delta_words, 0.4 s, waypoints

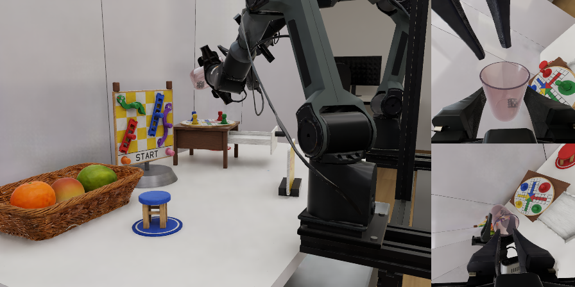R 55 -42 1131, -74 67 4, 63 68 36, 25. L -12 6 1131, -21 -5 98, 40 90 13, 66. Camera 282, 0 18 98, 100 0 0

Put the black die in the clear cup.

R right 7 near 2 tipright 1 close 1 L right 0 tipaway 0 close 5
